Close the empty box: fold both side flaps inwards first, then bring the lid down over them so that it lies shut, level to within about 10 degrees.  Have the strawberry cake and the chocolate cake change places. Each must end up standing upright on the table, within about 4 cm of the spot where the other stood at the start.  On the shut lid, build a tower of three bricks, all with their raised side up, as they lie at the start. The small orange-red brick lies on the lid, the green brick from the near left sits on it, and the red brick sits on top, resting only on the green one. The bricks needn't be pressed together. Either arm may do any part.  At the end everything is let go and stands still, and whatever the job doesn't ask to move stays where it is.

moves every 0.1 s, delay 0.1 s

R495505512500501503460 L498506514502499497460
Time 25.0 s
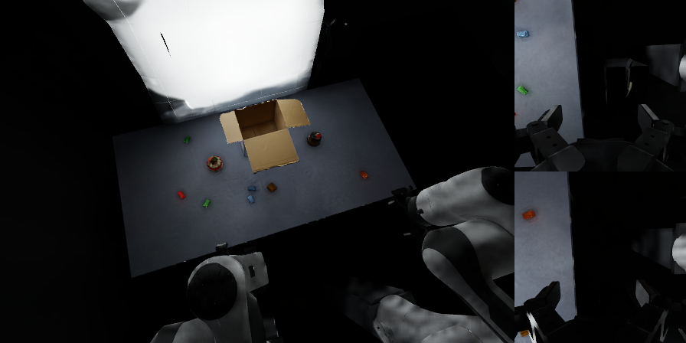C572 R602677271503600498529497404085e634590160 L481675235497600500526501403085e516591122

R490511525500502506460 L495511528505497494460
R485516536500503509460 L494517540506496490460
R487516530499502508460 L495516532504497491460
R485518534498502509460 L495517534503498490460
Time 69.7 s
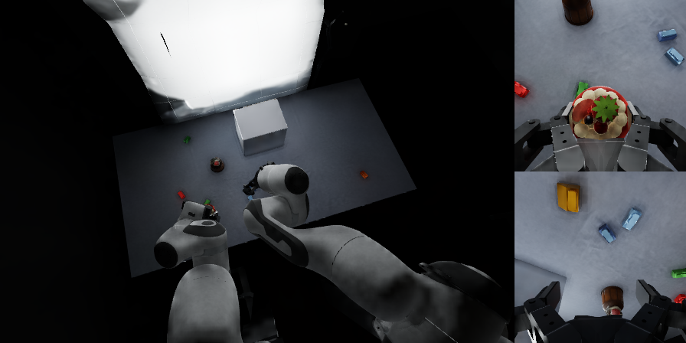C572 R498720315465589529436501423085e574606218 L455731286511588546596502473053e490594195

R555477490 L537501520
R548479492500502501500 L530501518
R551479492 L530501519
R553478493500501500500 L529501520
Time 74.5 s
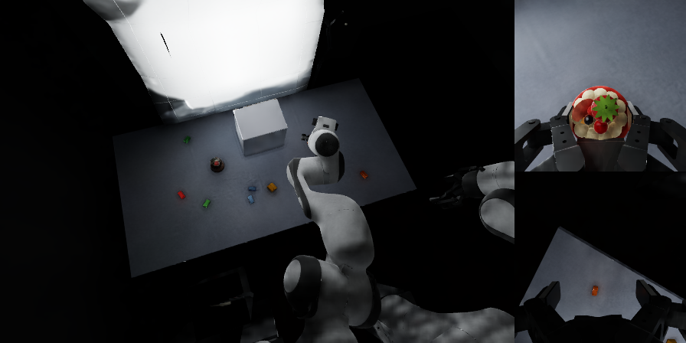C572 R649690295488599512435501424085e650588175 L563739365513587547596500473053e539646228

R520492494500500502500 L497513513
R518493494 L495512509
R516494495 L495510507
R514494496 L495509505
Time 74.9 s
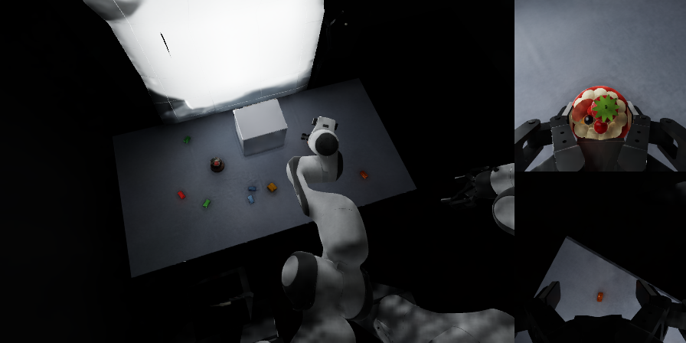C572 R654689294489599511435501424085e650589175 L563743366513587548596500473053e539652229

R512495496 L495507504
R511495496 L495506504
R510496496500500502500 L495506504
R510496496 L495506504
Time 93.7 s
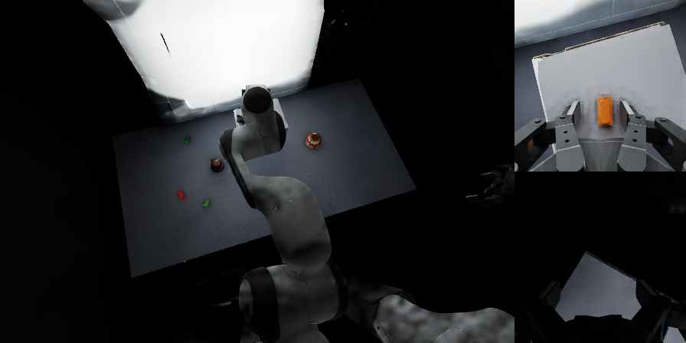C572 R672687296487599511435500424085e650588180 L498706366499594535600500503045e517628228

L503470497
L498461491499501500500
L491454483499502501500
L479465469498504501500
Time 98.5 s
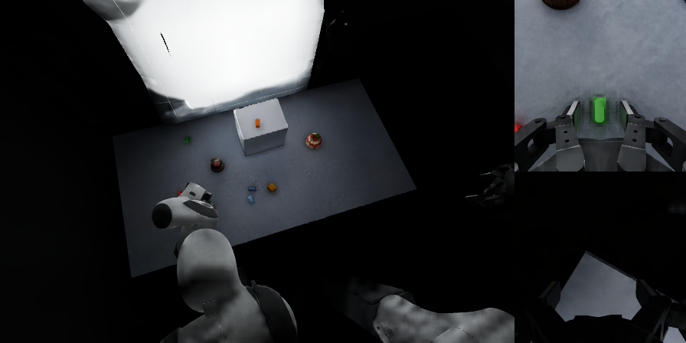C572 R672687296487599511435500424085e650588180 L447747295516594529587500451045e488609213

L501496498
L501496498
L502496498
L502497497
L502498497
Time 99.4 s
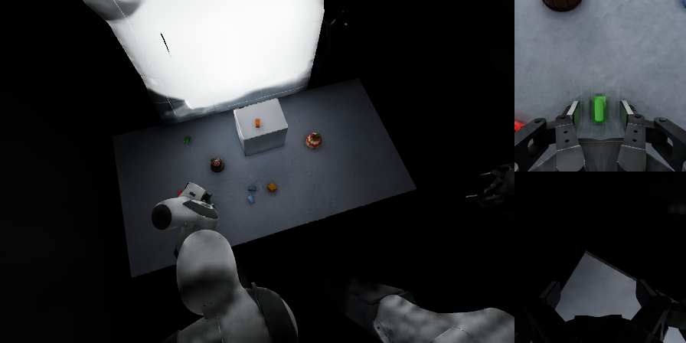C572 R672687296487599511435500424085e650588180 L447746295516594529587500451045e488608212

hold
hold
hold
L500500501500500500460
L500500501500500500460
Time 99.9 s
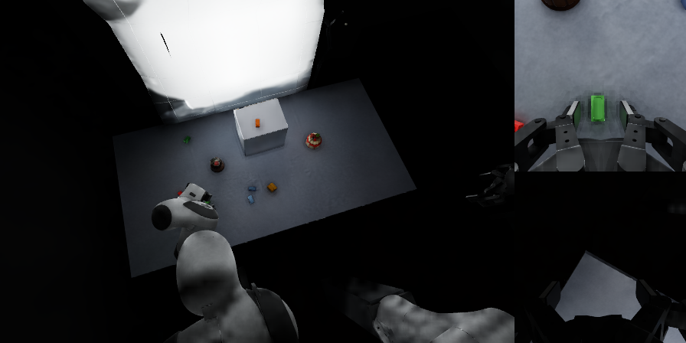C572 R672687296487599511435500424085e650588180 L447746295516594529587500451043e488608212

L500500501500500500460
L500500501500500500469
L500500501500500500479
L500501501500500500485
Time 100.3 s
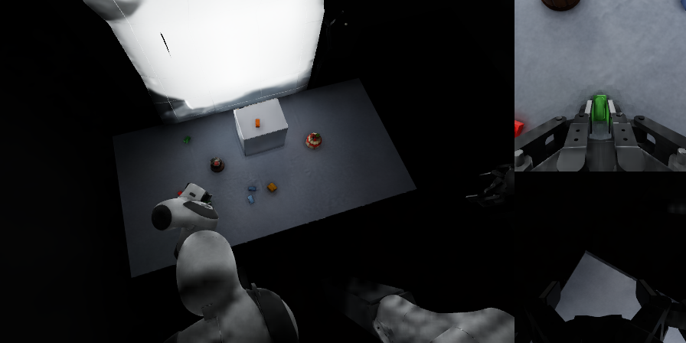C572 R672687296487599511435500424085e650588180 L447746295516594529587500451015e488607212

L500501501500500500485
L499501501500500500485
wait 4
L500486501
L501472502
L509458515500496500490
L518448525499493499490
L528446535498490499490
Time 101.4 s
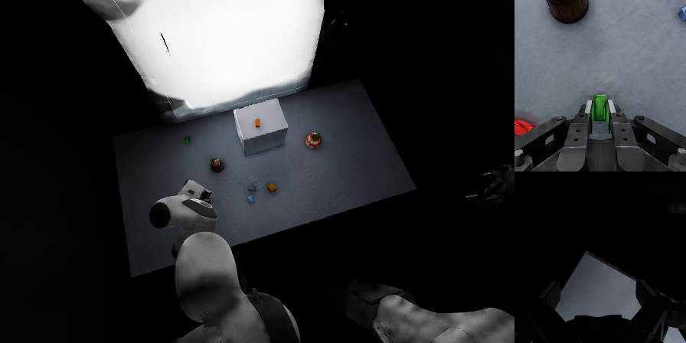C572 R672687296487599511435500424085e650588180 L447738299515594532588502453015e490605210

L534449541497489499490
L535453545497488499490
L533457545497487499490
L530460545496487499490
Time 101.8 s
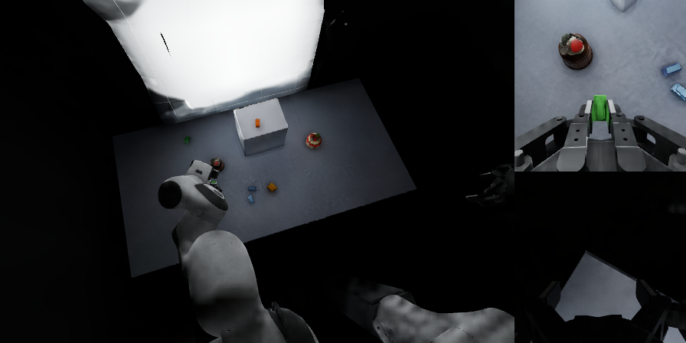C572 R672687296487599511435500424085e650588180 L457724311513593533592502461015e496601207

L528460545496487500490
L526460546496486500490
L526460548496486500490
L526461549497486501490
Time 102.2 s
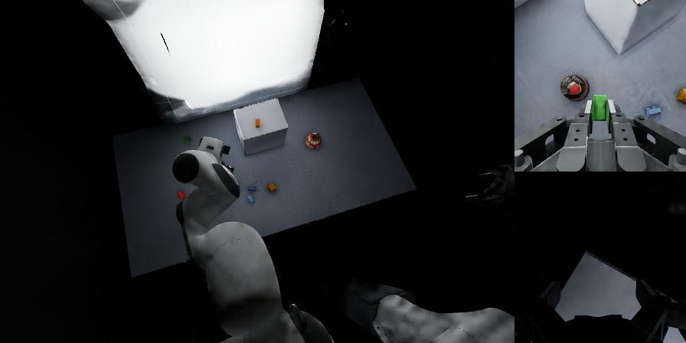C572 R672687296487599511435500424085e650588180 L468708327510593535596500473015e502601208

L525463551497486501490
L527467552497486502490
L528470552496486502490
L530479547496487503490
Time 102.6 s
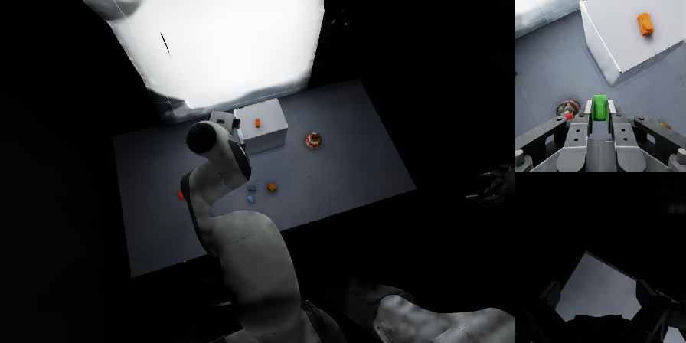C572 R672687296487599511435500424085e650588180 L478695340508593536599498484015e506603210

L531486543497488503490
L531492538497489503490
L532498535497489503490
L532502532497489504490
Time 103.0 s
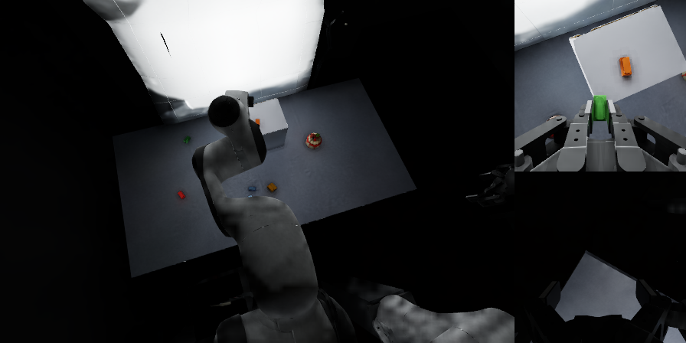C572 R672687296487599511435500424085e650588180 L488690351505593536600497493015e511608215

L530504529497490504490
L521505522497492504490
L514510518498494504490
L508514515498494504490
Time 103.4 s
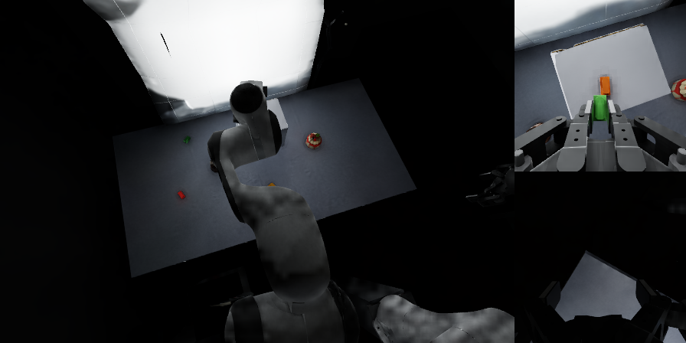C572 R672687296487599511435500424085e650588180 L497690358503593536600497499015e514614219

L505516512498495504490
L503516510498496504490
L502515509498496504490
L501513508499497504490
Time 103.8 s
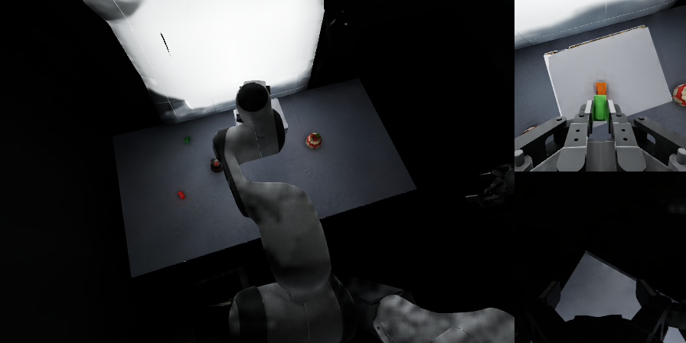C572 R672687296487599511435500424085e650588180 L498695360502594535600497501015e515617222

L501511507499497504490
L500511507499497503490
L500511508500497503490
L500509508500497503490
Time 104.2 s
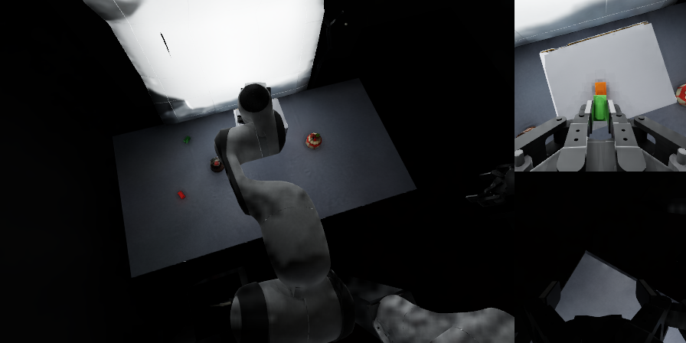C572 R672687296487599511435500424085e650588180 L499697360502594534600498501015e515619223

L500506507500497503490
L500504507500497503490
L500502507500497503490
L500502506500497503490
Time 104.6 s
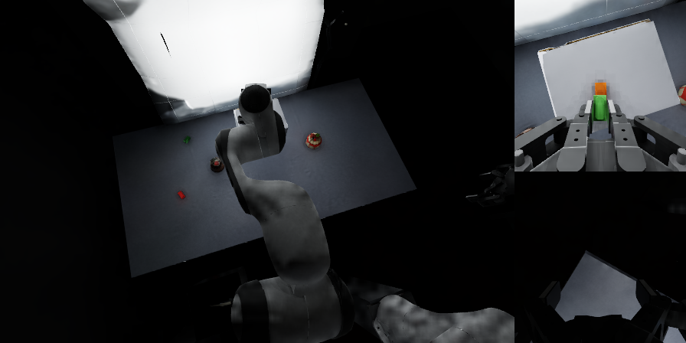C572 R672687296487599511435500424085e650588180 L499699361501594534600498501015e515620224

L499502506500497503490
L499503504500498503490
L500502503
hold
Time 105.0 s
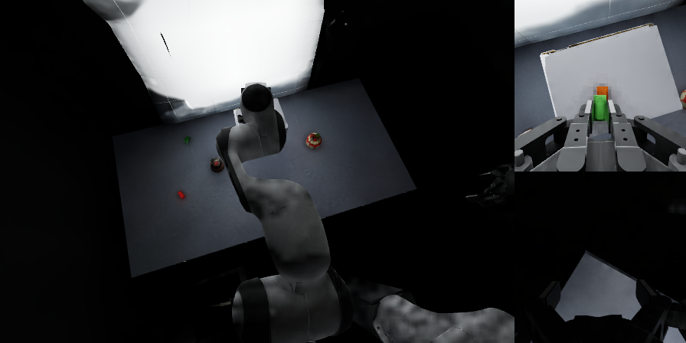C572 R672687296487599511435500424085e650588180 L498699362499594534600500503015e516621224

hold
hold
L499499498
L499500498
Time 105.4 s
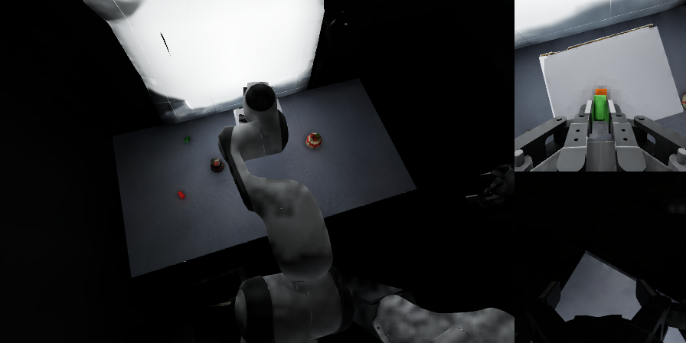C572 R672687296487599511435500424085e650588180 L499699363498594535600501504015e516622225

L500500498
L500500498
L500500498
L500500498
L501500498
L501500498
L500500498
L500500498
L500500498
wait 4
L501500501
L502501504
L503502507
L503502510
L504502513
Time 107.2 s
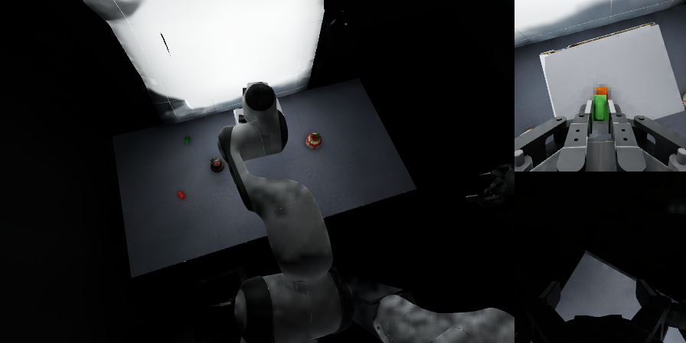C572 R672687296487599511435500424085e650588180 L499699362498594534600501504015e516622225

L503502514
L502503513
L502504512
L502504510
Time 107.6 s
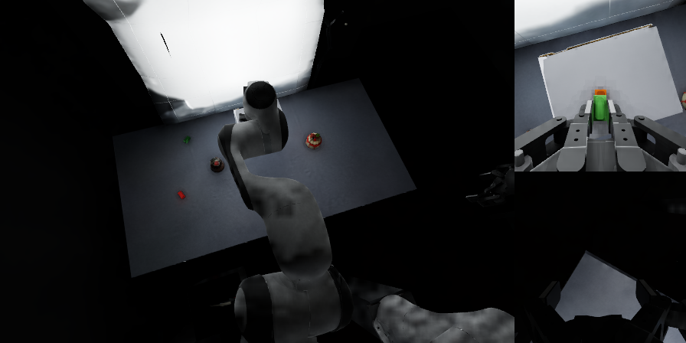C572 R672687296487599511435500424085e650588180 L499699363498594533600501503015e516623226

L502503510
L502502509
L501502509
L501501506
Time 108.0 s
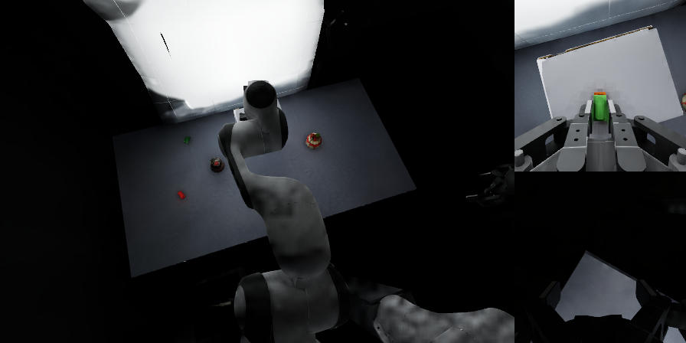C572 R672687296487599511435500424085e650588180 L499700365498594534600501503015e516624226

L501501504
hold
hold
hold
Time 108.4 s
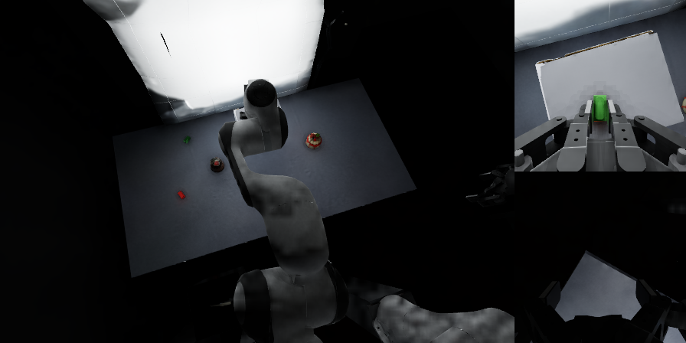C572 R672687296487599511435500424085e650588180 L499700366498594534600501503015e515626227

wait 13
L500502499
L500505499
L500507499
L500509500
L500508500500500500514
L500508500500500500510
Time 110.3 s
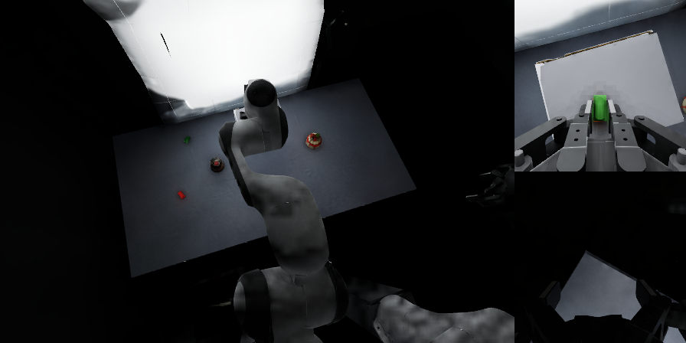C572 R672687296487599511435500424085e650588180 L499700366498594534600501503015e515626227

L500508500500500500510
L500506500
L500504502501500500520
L500502503501500500520
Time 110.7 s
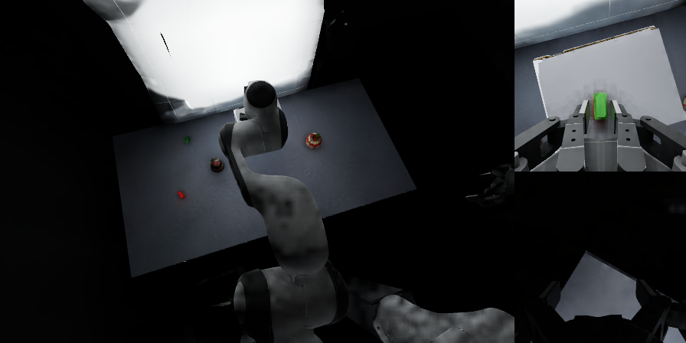C572 R672687296487599511435500424085e650588180 L499702365498594533600501504027e515626227

L500486503501500500517
L500471503501500500507
L494461499501499500500
L488456492500497500500
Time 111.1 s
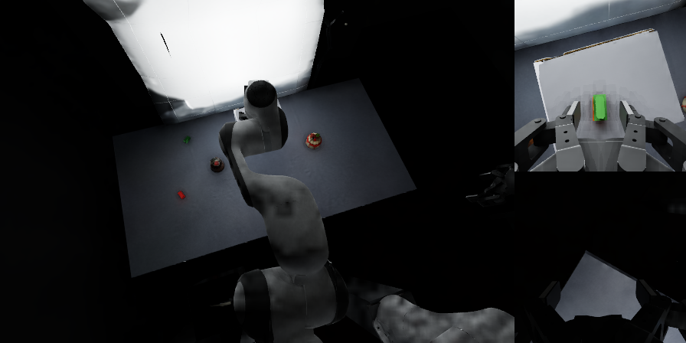C572 R672687296487599511435500424085e650588180 L499700366498594534600500503045e515625227

L477469480498495500500
L468484471498493500500
L464498464497492500500
L463507460497491500500
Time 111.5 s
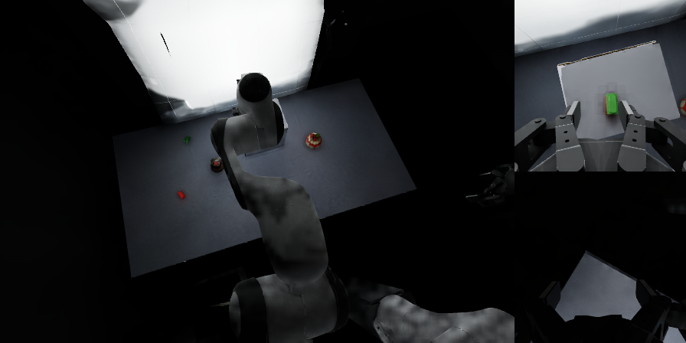C572 R672687296487599511435500424085e650588180 L492692362497594535600500509045e514620224

L463509459498491500500
L465508460499491500500
L465507459499491500500
L465506458499491500500
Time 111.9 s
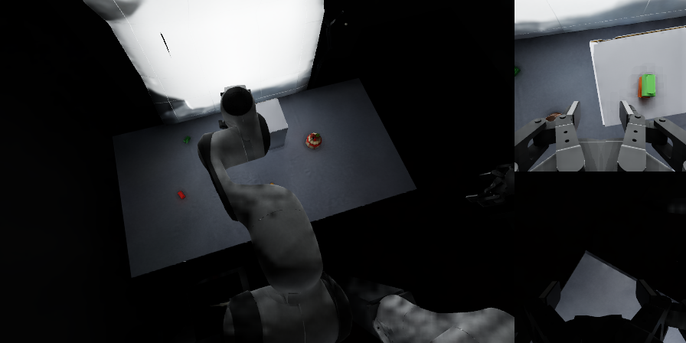C572 R672687296487599511435500424085e650588180 L480696353494594533599500517045e512614220

L466505459499491500500
L466506459499490500500
L466507460500490500500
L467507461500491500500
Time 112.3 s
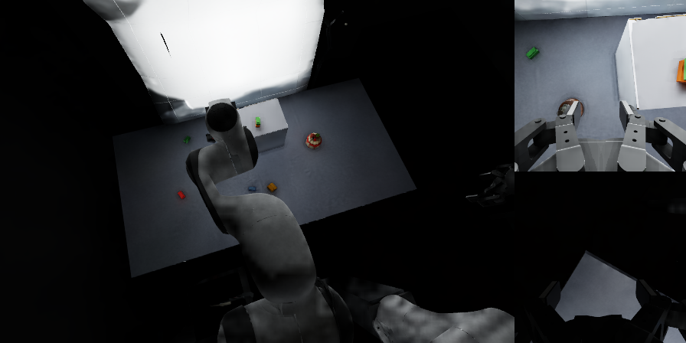C572 R672687296487599511435500424085e650588180 L471700345492595531597500525045e511610217

L467510462500491500500
L467511463500491500500
L467512464501491500500
L467513465501490500500
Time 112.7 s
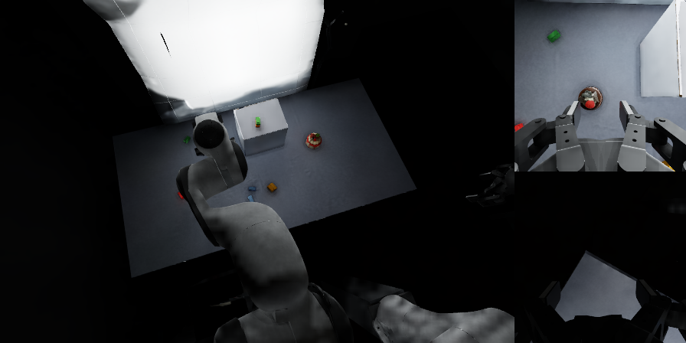C572 R672687296487599511435500424085e650588180 L459705335488595530594501534045e509607214

L468515466501490499500
L469515468501490499500
L469516469502490499500
L469517469502490499500
